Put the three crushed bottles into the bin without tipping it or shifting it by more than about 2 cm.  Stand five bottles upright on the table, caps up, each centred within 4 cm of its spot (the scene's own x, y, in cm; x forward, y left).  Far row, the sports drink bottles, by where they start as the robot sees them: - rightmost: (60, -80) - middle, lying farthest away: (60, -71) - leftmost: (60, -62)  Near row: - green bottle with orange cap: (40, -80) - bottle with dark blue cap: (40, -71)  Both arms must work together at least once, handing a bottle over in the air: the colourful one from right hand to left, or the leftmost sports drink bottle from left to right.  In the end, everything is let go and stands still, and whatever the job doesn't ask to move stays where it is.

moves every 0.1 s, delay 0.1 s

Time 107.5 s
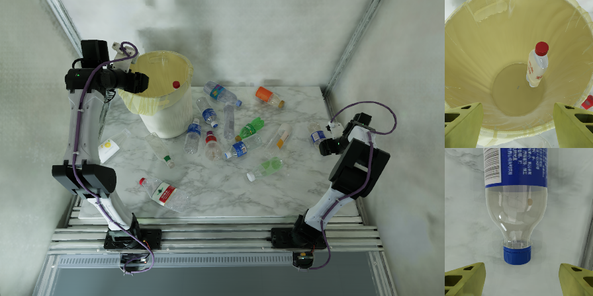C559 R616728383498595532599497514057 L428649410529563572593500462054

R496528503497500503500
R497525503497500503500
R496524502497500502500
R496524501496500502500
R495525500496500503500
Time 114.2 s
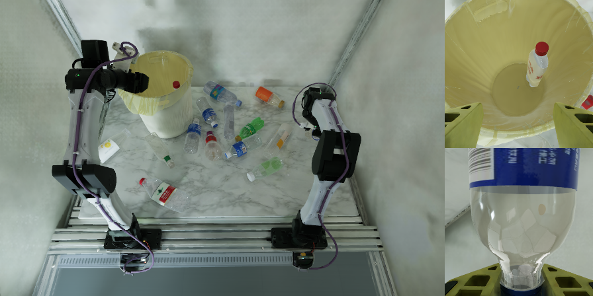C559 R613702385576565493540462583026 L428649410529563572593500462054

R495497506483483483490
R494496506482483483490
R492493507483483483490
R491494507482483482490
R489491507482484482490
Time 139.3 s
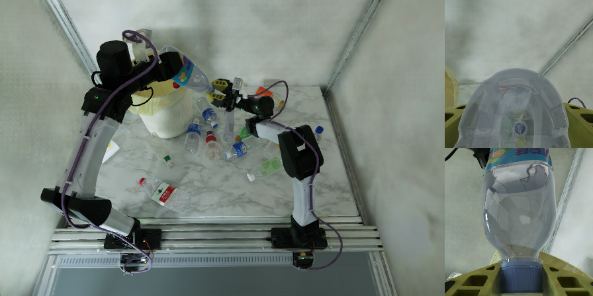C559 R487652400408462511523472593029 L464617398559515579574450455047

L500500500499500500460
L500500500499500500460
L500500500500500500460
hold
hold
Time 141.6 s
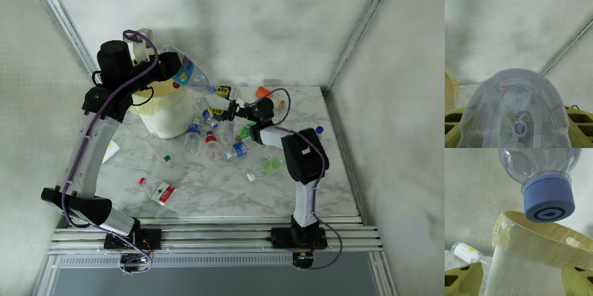C559 R488667400404480520525470592061 L464617398559516579574450455046

R503527491503509482500 L496497501502497504490
R503523492503508484500 L492494502505493508490
R502519492503508485500 L489487501509490513490
R502518491503507485500 L488480499513487517490
R504517490503507484500 L486477497514486519490
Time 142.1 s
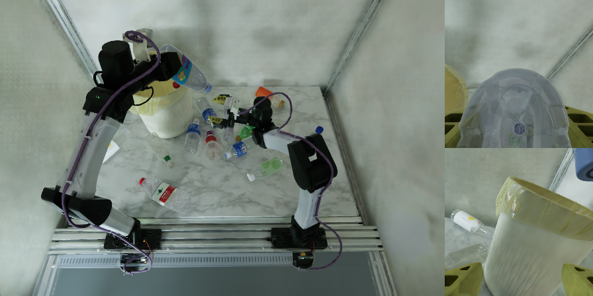C559 R489678397404500527526464590061 L463616399552515584581459457046

R504516490504507484500 L483479496514484521490
R506517490504506484500 L480483496512483522490
R506517490504506484500 L478484495511482523490
R507517489504505484500 L479483494510482523490
R508516488504504484500 L480484495509482524490
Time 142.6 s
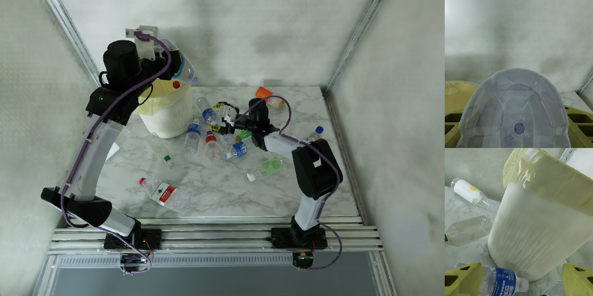C559 R489686395407518533523457587061 L460612399534512593594487468046

R509515487504503484500 L483487496507483524490
R509514487504503484500 L485491499506483525490
R510513487504503484500 L488497503503483525490
R510513487504502484500 L490503507500483526490
R511512487503502484500 L489507510497483526490
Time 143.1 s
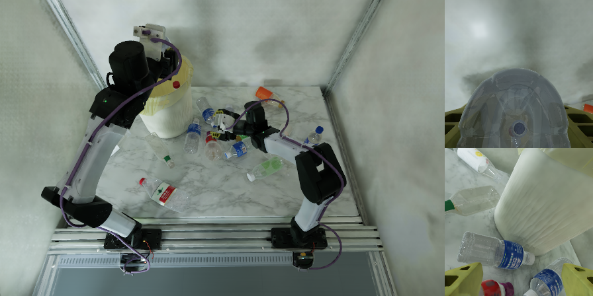C559 R491694392414535537516451586061 L458608399515509599597516484046

R512511487503502484500 L487510510495483526490
R512509487503501484500 L483514511492483525490
R512507487504500484500 L480516511491483524490
R512504488504500486500 L480524519488485520490
R511500489505500487500 L480531525486487515490
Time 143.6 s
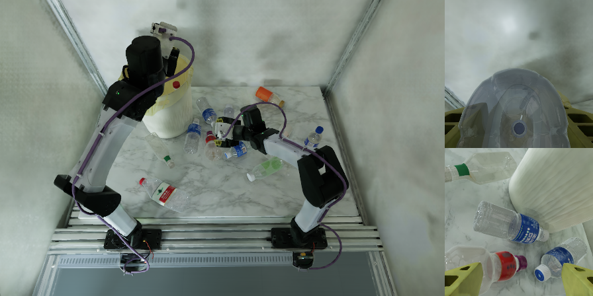C559 R494703388423553537506449586061 L455611404494514599591541500046

R509496491505500490500 L483532526486490511490
R509494492505499491500 L482537528486492506490
R509493493504499491500 L482537528487494502490
R509493493504499491500 L483537530488495498490
R508490493505499491500 L487538531489497494490
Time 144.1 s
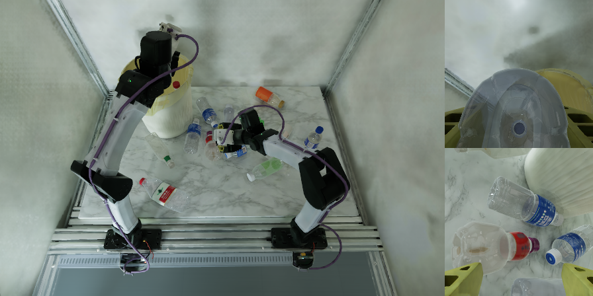C559 R497708385432564536497449586061 L450622415482526595588548504046

R508488494505499492500 L490541531489498491490
R508486495505499492500 L491543530488500489490
R508487495505499492500 L491543529488500487490
R508487494505498492500 L490543527489500486490
R508488493505498492500 L490545526489499486490
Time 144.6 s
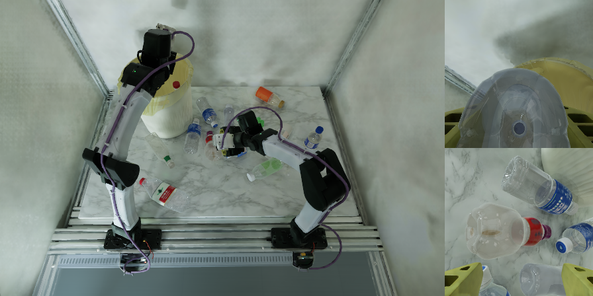C559 R500711382440572535489449585061 L445636427482537591592538503046

R509487494505498492500 L490546524488499485490
R509487495505498492500 L489548524488499485490
R509487495504498492500 L488548523488498484490
R509487494504498492500 L486548521488498484490
R510488494504498492500 L486548520489497483490
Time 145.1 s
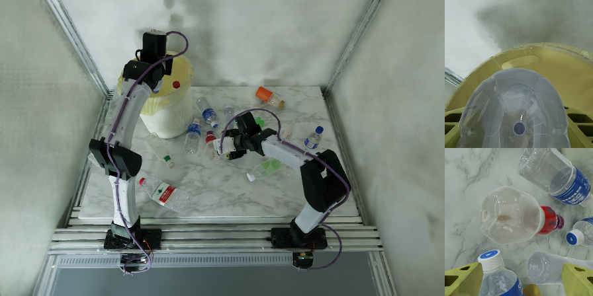C559 R503713380449579534480451585061 L440651437485549586597524503046

R510488493504498491500 L487548519489497482490
R510488494504498491500 L486549517489497482490
R510488494504498491500 L486551517489497482490
R511488494503498492500 L485550516489496483490
R512489494503498492500 L485552515489496484490
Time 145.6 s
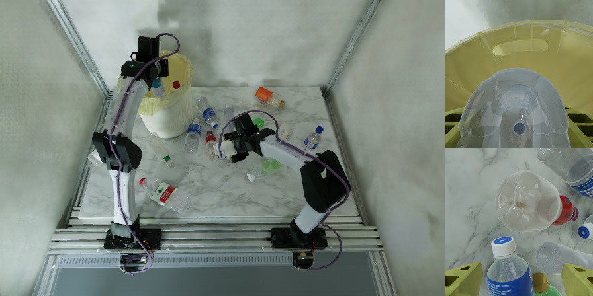C559 R507715377459585533472454584061 L434666444490559580599507507046

R511489495503497492500 L486555514490496484490
R510488495504497492500 L487552512491496485490
R507486496504498494500 L491541509493498488490
R506489497504498495500 L495537509495498491490
R506490498503498495500 L497536507496499493490
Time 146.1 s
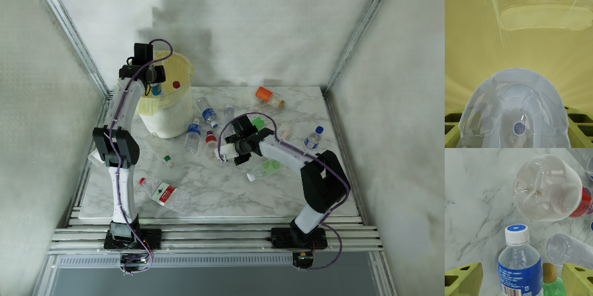C559 R510717375467589532464457583061 L429679447493566575599496512046

R506491499503498495500 L498537505496499494490
R505491499503498495500 L497530504497499495490
R502494500503499497500 L496520503498499495490
R500497501502499498500 L496512502499499496490
R499499502 L495512501499499496490
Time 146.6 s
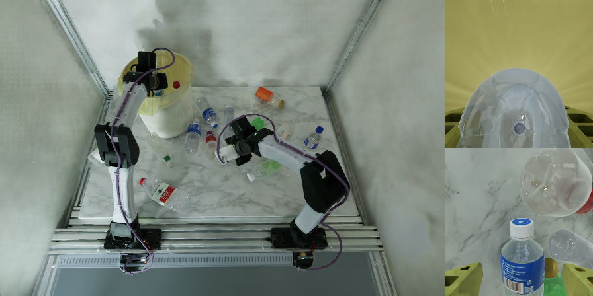C559 R511717375472590533460458581061 L429690448494569572599494513046

R498502503 L495513499498500496490
R498503503 L495511498498500496490
R497505504 L496507498499499496490
R497506504 L496505498499499497490
R497504504 L496502498499499497490
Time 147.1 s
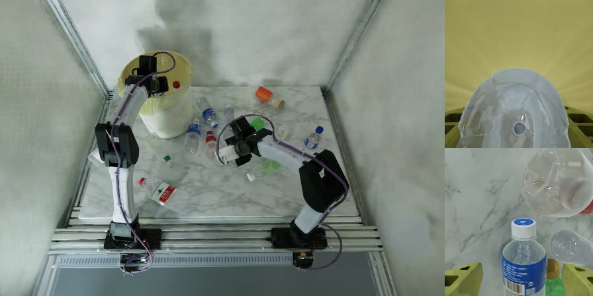C559 R511719375472590533460458582061 L429695447495570571599494513046

R497503503 L496498498500500497490
R498502502 L496497498500500497490
R499502501 L496497498500500497490
R499503501 L496495498500500497490
R499503501 L496495498500500497490
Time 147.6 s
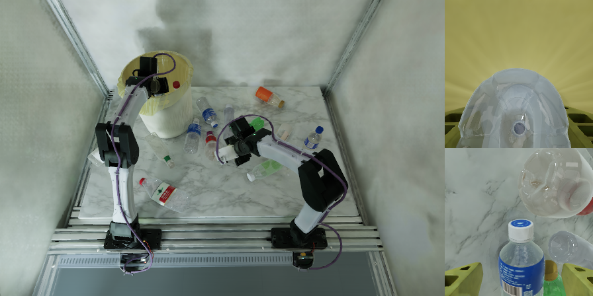C559 R511719376472590533460457581061 L429696447495570571599494513046

R499503500 L497495498
R500503499 L498496498
R501503499 L500496498
R501502499 L501496497
L500495497
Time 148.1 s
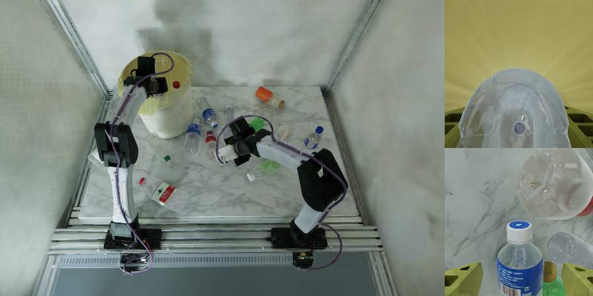C559 R510719376472590534460457581061 L428696448497571571599492513046

L500496498
L500499498
L500502498
L500503498
L500503499
L500503499
L500502499
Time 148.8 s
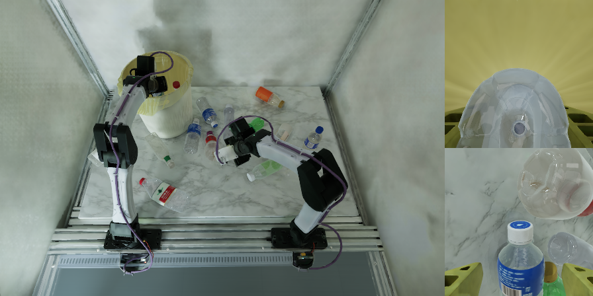C559 R510719376472590534460457581061 L428694447497570571599491513046

hold
hold
hold
hold
hold
R500501501500500499489 L500500501500499500519
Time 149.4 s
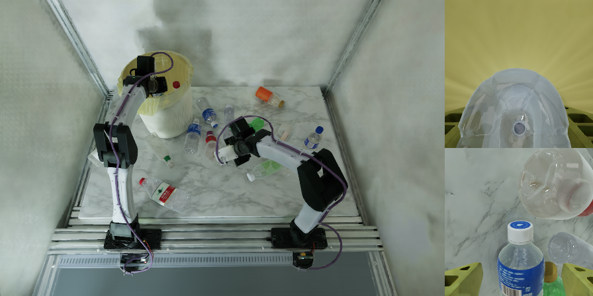C559 R510719376472590534460457581061 L428695447497571571599491513046

R499503502500499500489 L500500501500499500519
R499505503500499500494 L500500501500500500517
R498505504
R498505504 L501497499
R499505504 L500495497499500500500
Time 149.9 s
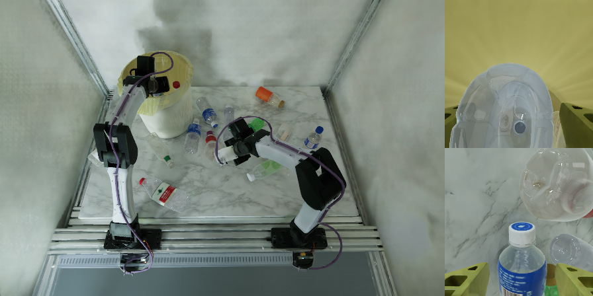C559 R510721376472590533459457581051 L428695447497571571599491514064

R499505504 L500489495
R499505505 L501481495
R498505505 L502475496
R498505505 L503473496
R498505504 L506475496502500499500
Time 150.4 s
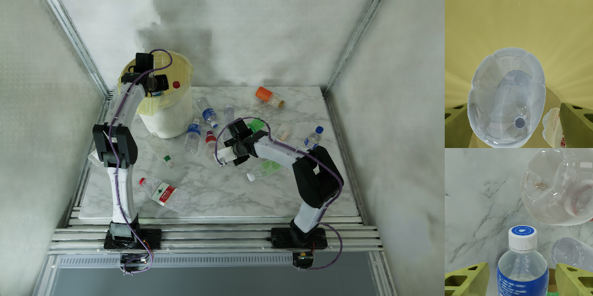C559 R510724377472590533458457580051 L428689446497571570599491514064

R498505504500499501500 L507478496502500498500
R498504504 L512472496505501496500
R499504504 L517461497508501495500
R499502504 L521455498510502495500
R499502504 L526447498513503494500
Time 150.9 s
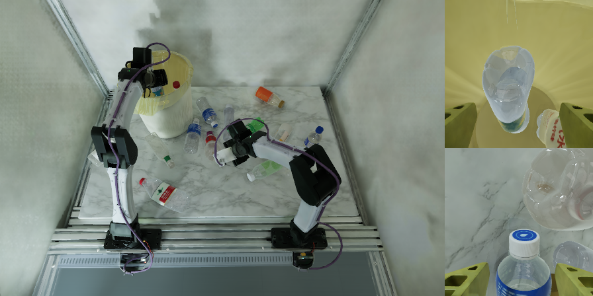C559 R509726378473590533457458580051 L430681445498568573598487515064

R499503504 L529446497514503493500
R499504504 L530446497515504491500
R500503503 L526454500513503492500
R500502503 L526452501515504492500
R500502503 L528449500516504491500
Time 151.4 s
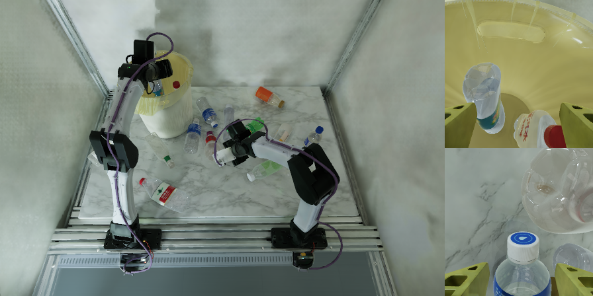C559 R509727378472590533457457580051 L437667444503559580597479511064

R499503503 L531444498517505490500
R500503503 L528450499516505491500
R499503503 L528447497517505491500
R499503503 L528445496517505490500
R499504504 L530442493518506490500
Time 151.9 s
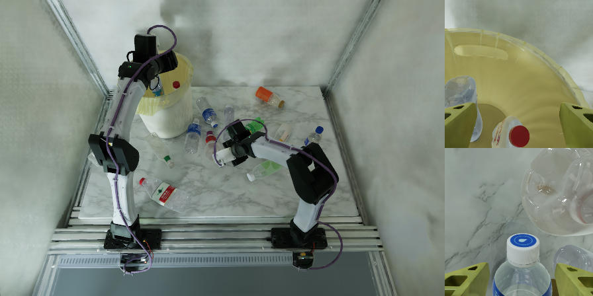C559 R508728379472590533457457580051 L445655442511549587595470505064

R499503503 L526451495515505491500
R499503503 L526449492516505491500
R499502503 L526447490516506490500
R499503503 L529443487517507489500
R500503503 L525451489515506490500
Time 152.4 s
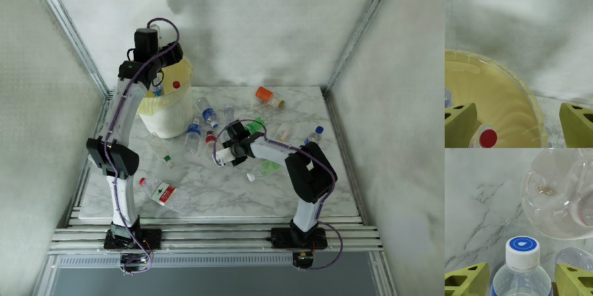C559 R508729379472590533457457580051 L453642439518537591592461497064

R499503503 L524453485514506491500
R499504503 L524455480513507491500
R499504503 L526457477512507492500
R499504503 L514481479505505497500
R499504503 L501505483498503503500
